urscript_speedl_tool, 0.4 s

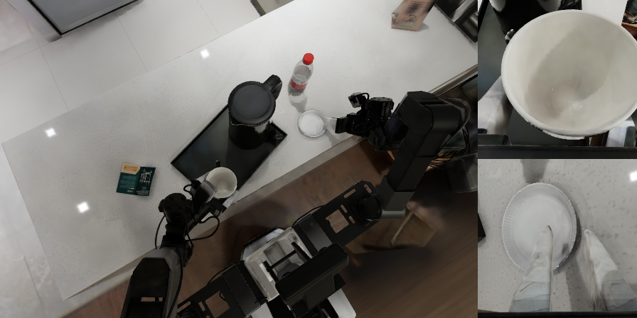R 325 915 362, -57 66 48, 82 47 32, 27. L -51 806 114, 59 43 69, 76 0 -65, 89. Camera 955, 0 97 23, 100 0 0

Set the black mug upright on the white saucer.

speedl(in_tool([0.014, -0.076, -0.089, -0.03, -0.05, -0.18]), a=5) # right
rq_move(186) # right
speedl(in_tool([0.039, 0.061, 0.088, -0.05, 0.00, 0.05]), a=5) # left
rq_move(133) # left
